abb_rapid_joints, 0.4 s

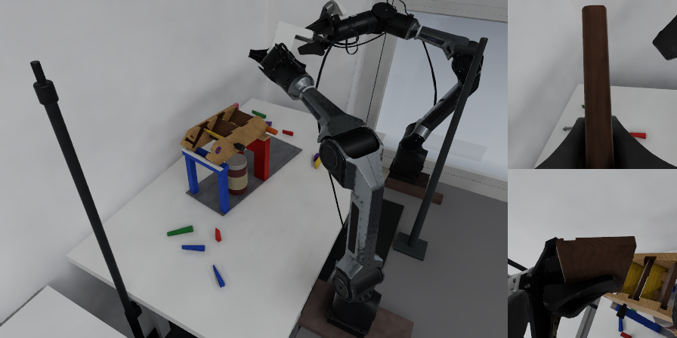R joints 0 70 -75 67 49 -16, 331 -134 431, 69 70 -20, 34 -55 -76, 88. L joints -30 101 -109 -49 47 63, 382 -63 393, 41 -84 -35, -91 -35 -22, 10. Camera -27 787 775, 38 -68 -63, -87 -49 0
T_ROB_R: MoveAbsJ [0.4,69.8,-74.6,67.2,48.8,-16.4], vmax, fine, tool0;
T_ROB_R: g_MoveTo 87.8;
T_ROB_L: MoveAbsJ [-30.4,101.2,-108.6,-49.3,46.6,62.6], vmax, fine, tool0;
T_ROB_L: g_MoveTo 9.7;

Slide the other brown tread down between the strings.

T_ROB_L: MoveAbsJ [-31.8,101.7,-108.7,-51.7,47.0,64.2], vmax, fine, tool0;
T_ROB_L: g_MoveTo 0.0;
